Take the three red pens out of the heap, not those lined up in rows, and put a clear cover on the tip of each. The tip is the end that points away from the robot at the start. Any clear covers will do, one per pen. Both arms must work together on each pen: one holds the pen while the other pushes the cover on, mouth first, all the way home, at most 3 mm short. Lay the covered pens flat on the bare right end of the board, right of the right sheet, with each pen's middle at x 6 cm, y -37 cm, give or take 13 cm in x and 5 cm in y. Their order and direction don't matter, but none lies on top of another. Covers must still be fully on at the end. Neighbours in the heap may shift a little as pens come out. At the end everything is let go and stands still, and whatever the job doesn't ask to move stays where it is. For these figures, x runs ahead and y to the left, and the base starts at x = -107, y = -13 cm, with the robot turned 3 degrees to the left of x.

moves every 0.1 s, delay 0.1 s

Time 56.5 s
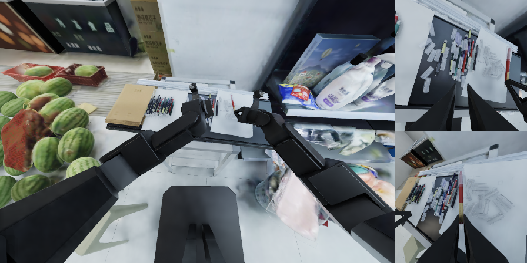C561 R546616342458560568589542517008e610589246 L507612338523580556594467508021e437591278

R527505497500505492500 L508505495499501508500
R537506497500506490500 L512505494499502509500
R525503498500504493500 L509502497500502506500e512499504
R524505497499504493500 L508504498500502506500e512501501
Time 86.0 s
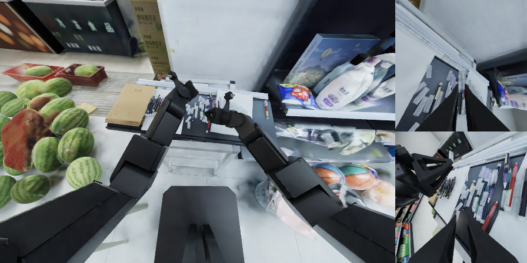C561 R510615339433548556571563530020e590599251 L495607368537550578572431510011e442600266

R489505485496508489500
R483505482495507490500
R483506482495507490500
R486507484496508489500
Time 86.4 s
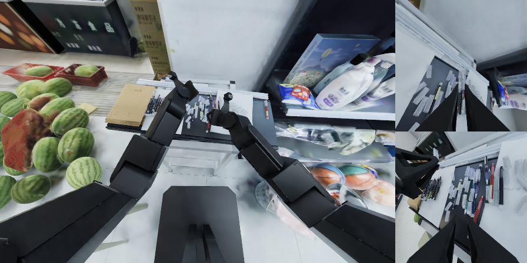C561 R513618337455563563587548515020e586601252 L495607368537550578572431510011e442600266

R486507485496508488500
R485506487495507488500
R485505490496507489500
R488509491496508488500
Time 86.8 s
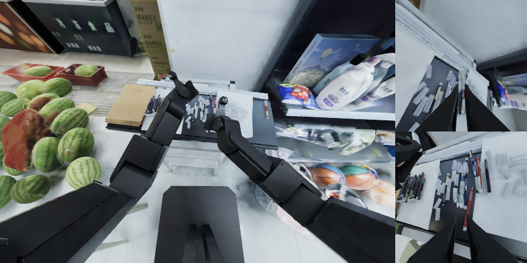C561 R514620333478572566595530498020e579601257 L495607368537550578572431510011e442600266

R489517489494509486500
R490520491494508486500
R489519493495506488500
R492517494496505490500
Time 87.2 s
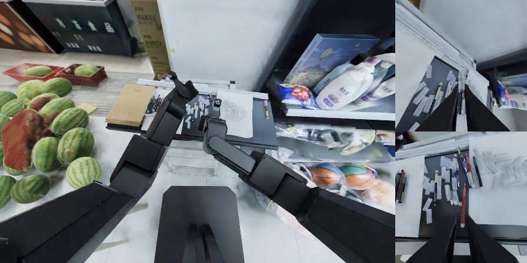C561 R514623330501577564598512483020e571600264 L495607368537550578572431510011e442600266

R492515495496503494500e481504497
R492513496497502496500e482507491
R493515493496503498500
R495518489495502497500
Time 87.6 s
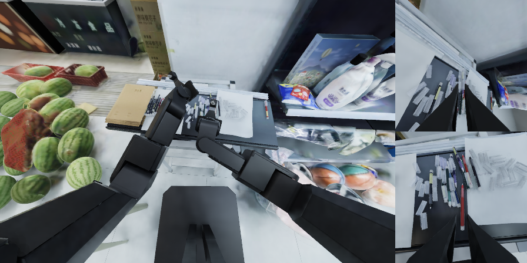C561 R513625331511577563597504478020e566600266 L495607368537550578572431510011e442600266

R495516491496501498500
R493515492497500499500e488508486
R491514491497500500500e488508486
R493513489496501501500
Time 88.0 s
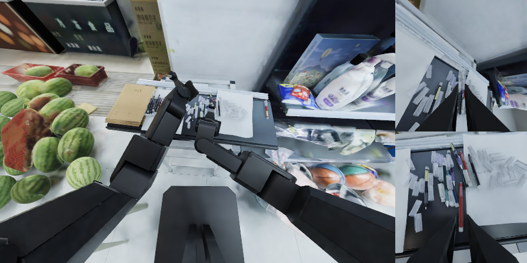C561 R514627331514577562597501477020e565601264 L495607368537550578572431510011e442600266

R494510492496500500500
R494508493497500500500
R494508494
R494507494
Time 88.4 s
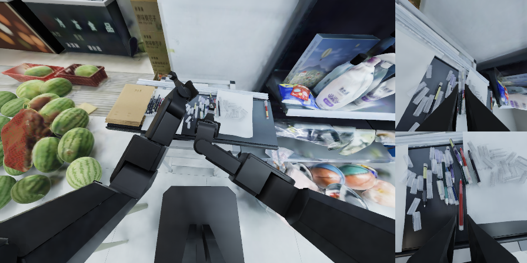C561 R513629330514578561597501476020e564602263 L495607368537550578572431510011e442600266

R494506494
R496505495
R498503497
R499501498
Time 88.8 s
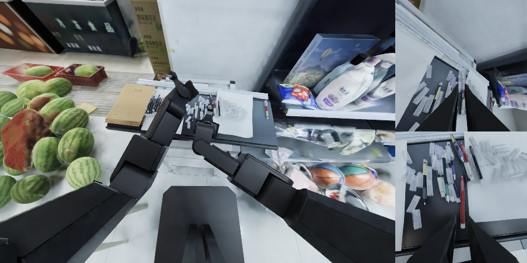C561 R512630329514578560597500476020e563602262 L495607368537550578572431510011e442600266

hold
hold
R499502499
R500505498
R499509496
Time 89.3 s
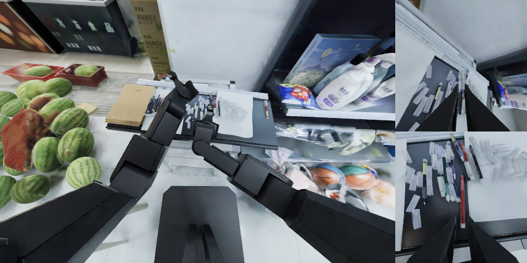C561 R512630329514578560597500476020e562602262 L495607368537550578572431510011e442600266

R500509496
R500507498
R501506499e496504490
R501507498e495504490
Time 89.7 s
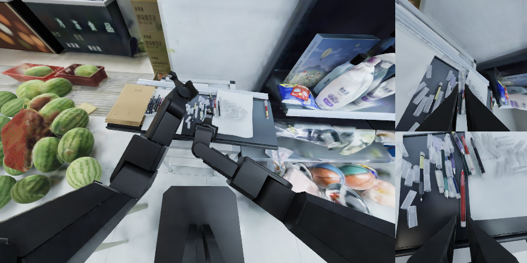C561 R512634328514579560597500477020e562603260 L495607368537550578572431510011e442600266

R501506497
R501503499
R501504499
R501504499499501500495
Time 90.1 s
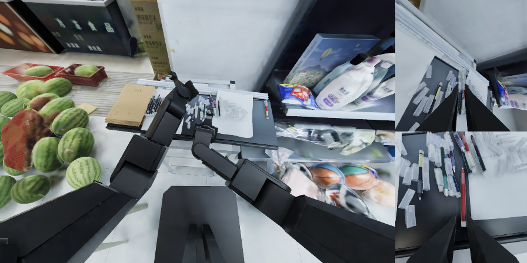C561 R512635327514578561597501476020e561604257 L495607368537550578572431510011e442600266

R502504498498501500495
R501504498498501500495
R501504499
R501504499
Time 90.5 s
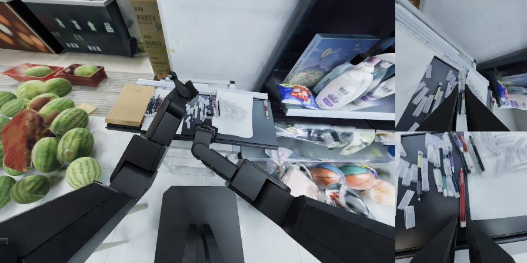C561 R512635327515578561597501475016e561604257 L495607368537550578572431510011e442600266

R501504499
R501504499498500500495
R501504499499500500495
R501503498499500500494
R500500500500500500495
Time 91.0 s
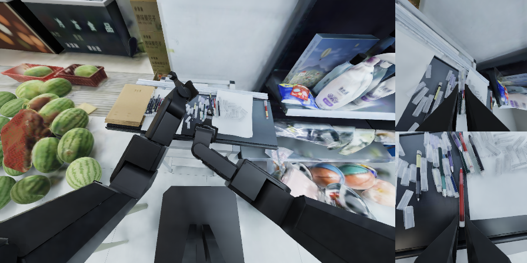C561 R512635327515578560597501475010e560604257 L495607368537550578572431510011e442600266

R500500500500500500495 B500500500
R499500500500500500495
R500500500500500500495
R500500499500500500495
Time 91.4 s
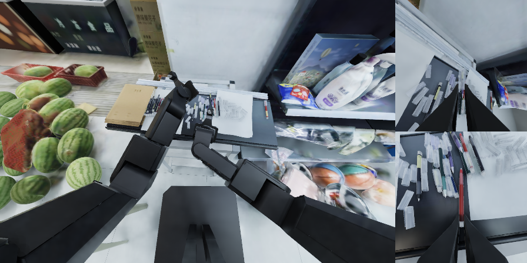C561 R512635327515578561597501475008e560604257 L495607368537550578572431510011e442600266

R500500499500500500506
hold
hold
hold
R500497499
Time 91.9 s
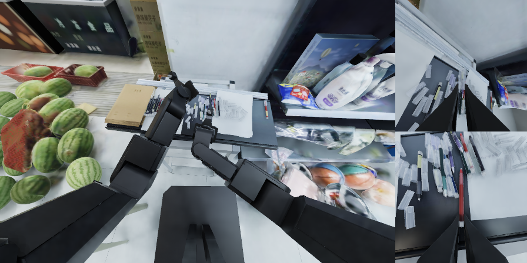C561 R512635327515578561597501475008e560604257 L495607368537550578572431510011e442600266

R500494498
R500486498
R499477499
R498467504504496503500
R500460510506494506500
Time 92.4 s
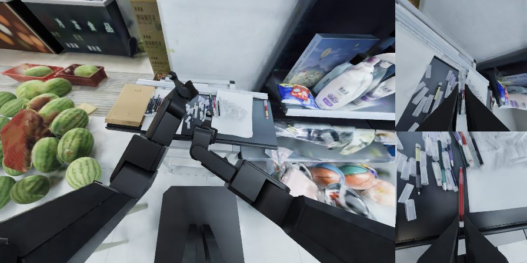C561 R510633324514581557597501475008e561604257 L495607368537550578572431510011e442600266

R504464514507492510500e522497501
R503472513507490514500e525499493
R507477510507492515500
R509484505505491514500
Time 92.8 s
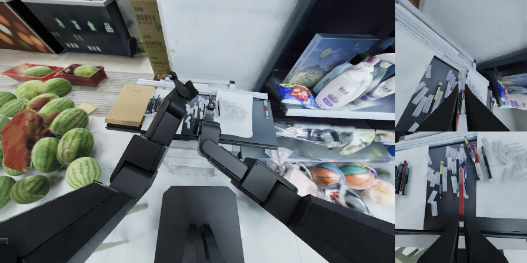C561 R508624327494578562598517489008e567604257 L495607368537550578572431510011e442600266

R508485505505491514500
R509483507506491514500
R509484507506491513500
R511486508505492512500
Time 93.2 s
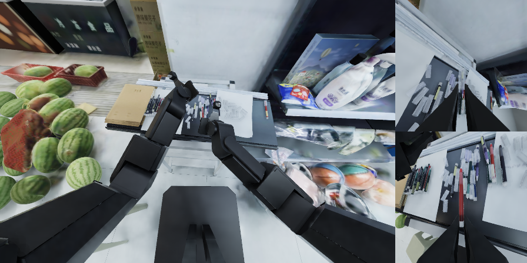C561 R506622328467572561593537506008e575604250 L495607368537550578572431510011e442600266

R510487508505491513500
R510487509506491513500
R511490509505492512500
R511494510504492511500
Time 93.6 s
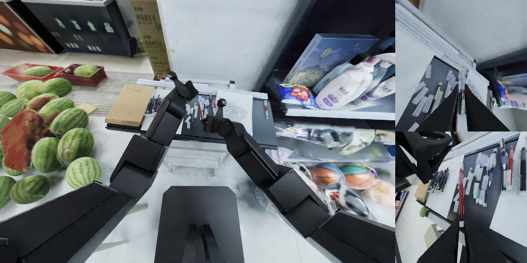C561 R505617329443558558580556523008e583604246 L495607368537550578572431510011e442600266

R510498512503492510500
R512499514502493508500
R511499514502496504500
R511495516503499502500
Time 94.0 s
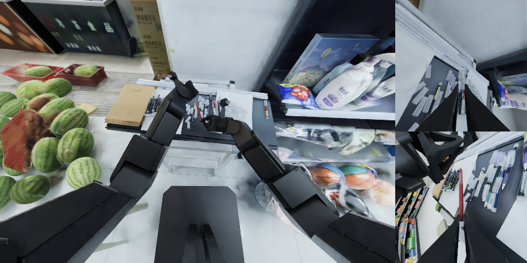C561 R504617330427546550566568534008e587602245 L495607368537550578572431510011e442600266

R507491516503498503500
R507491515503498501500
R508493516
R507492515503500500500
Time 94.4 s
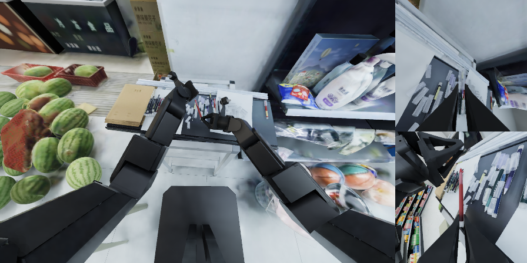C561 R504617332423542548561570536008e588601247 L495607368537550578572431510011e442600266

R506492513
R507493511
R507492509
R506491508
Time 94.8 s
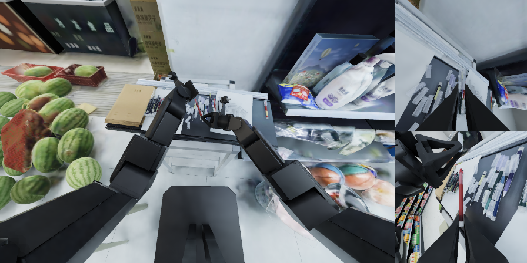C561 R504617334422542547560571537008e588601249 L495607368537550578572431510011e442600266

R506491508
R506492507
R504495504
R501497501
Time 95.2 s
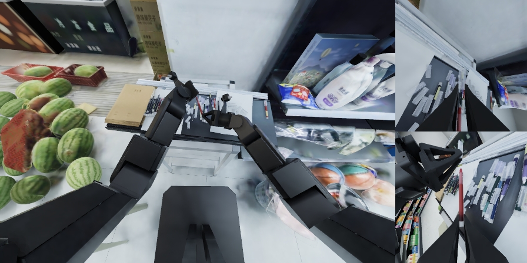C561 R506615336423541548561570538008e589600250 L495607368537550578572431510011e442600266

R500497500
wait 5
L501501499
L502502497
L503503495
L505503493
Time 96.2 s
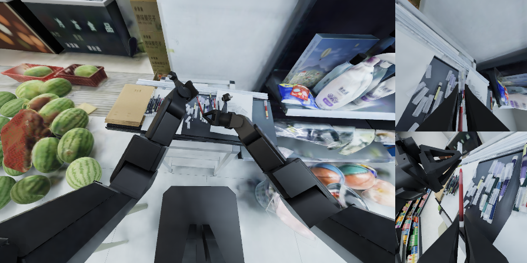C561 R506615336423541549561569538008e589600250 L495607368537550578572431510011e442600266

L505503492
L504502493
L503502494
L502501495
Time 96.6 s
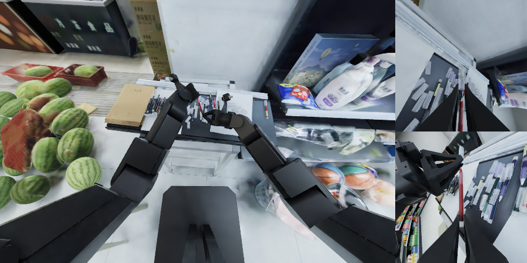C561 R506615336423541549561569538008e589600250 L497608365537550578572431510011e443601264

L502500497
L502500498
L501501499
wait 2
L501501499
hold
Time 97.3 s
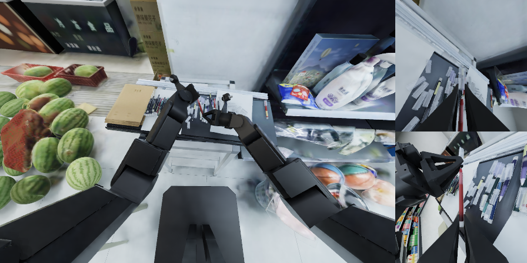C561 R506615336423541549561569538008e589600250 L497608365537550578572431510011e443601263

hold
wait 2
L501501496
L502501491
L504502487
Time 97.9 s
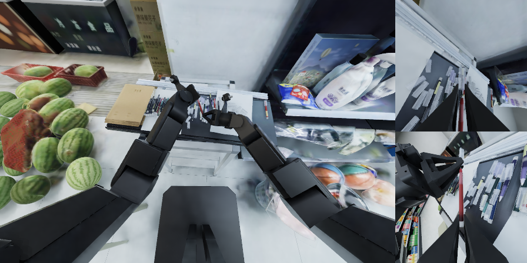C561 R506615336423541549561569538008e589600250 L497608364537550578572431511011e443601263

L506500487
L507500486
L507501485
L506501486
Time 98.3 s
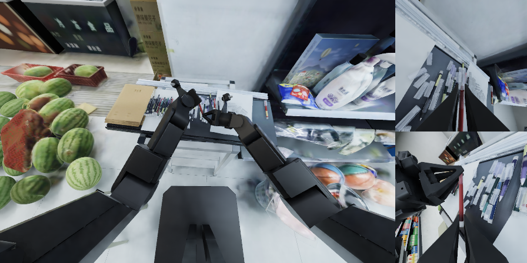C561 R506615336423541549561569538008e589600250 L499610359536550578572431511011e444603259

L504500490
L504500492
L503500493
L503500493e496500498
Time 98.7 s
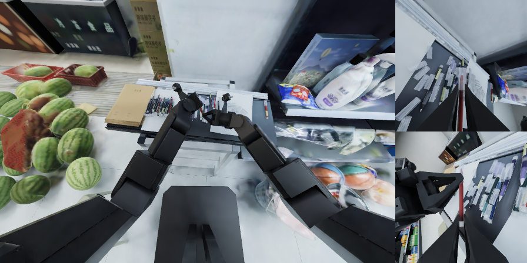C561 R506615336423541549561569538008e589600250 L500611355537550578572431511011e444605256

L504500492e496499498
L504501491
L505501491
L505502492
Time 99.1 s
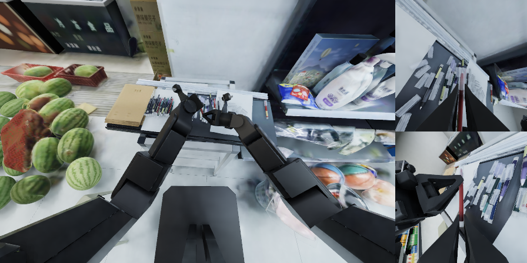C561 R506615336423541548561569539008e589600250 L500610354535549580571431512011e444605255

L504502494
L503502494
L503502494
L504502495
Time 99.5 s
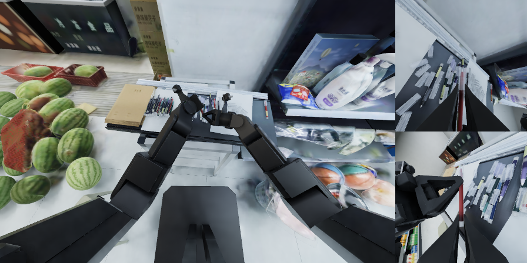C561 R506615336423541548561569539008e589600250 L501610353535549580572431511011e444605255

L503502495
L503502496
L504501496
L504501496
L503501496
L503501496
L504501496
L504501496
L503502496
L503502496
L503502496499501500515
L503502496499501500515
L501501498500500500510
